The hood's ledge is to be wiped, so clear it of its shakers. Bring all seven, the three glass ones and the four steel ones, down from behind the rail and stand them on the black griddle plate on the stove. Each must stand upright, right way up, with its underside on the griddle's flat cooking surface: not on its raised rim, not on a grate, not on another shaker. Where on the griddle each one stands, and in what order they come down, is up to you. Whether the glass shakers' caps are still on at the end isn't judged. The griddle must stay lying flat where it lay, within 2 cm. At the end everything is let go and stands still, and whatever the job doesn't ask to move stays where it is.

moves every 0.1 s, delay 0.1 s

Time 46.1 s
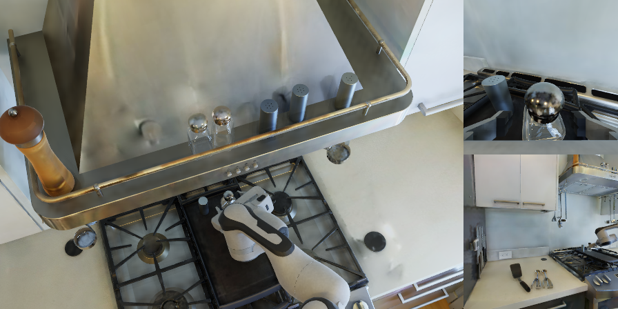C557 R486860436445550567577500563070e546787312

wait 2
R505490495
R510479489
R517460478
R523445468
R520434458498502498500
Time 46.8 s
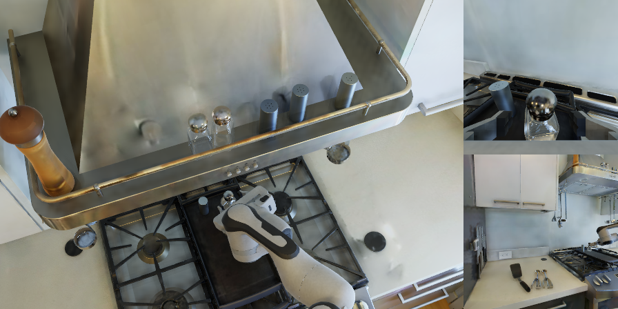C557 R488855434445547569578501563070e549785308

R513430450496503496500
R502431445495506496500
R494435443494508495500
R490439443493510495500
R490443444492510495500
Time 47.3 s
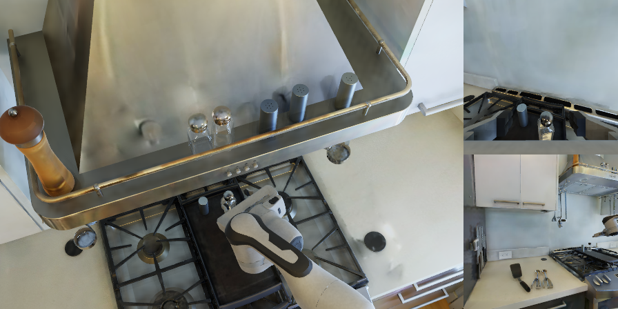C557 R491823418448543574581500558070e554765289

R492445445492511495500
R494447446492512495500
R495449447492513494500
R494451449492513494500
R494455450491513494500
